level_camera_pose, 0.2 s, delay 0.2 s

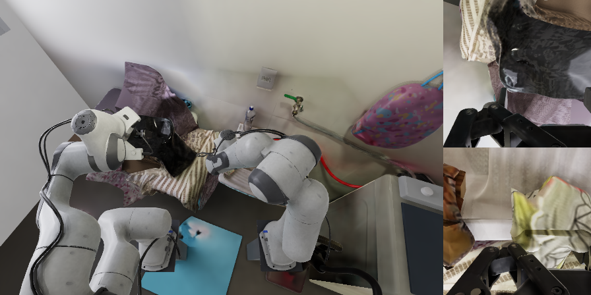R 39 1077 509, -2 100 1, -35 0 -94, 59. L -342 725 482, 2 89 46, -100 2 0, 87. Camera 1106, 2 86 51, 100 -3 0
R510769377498600501465500406059 L414681371502589546400502500087

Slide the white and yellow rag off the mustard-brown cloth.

R510770378500600500464500407019
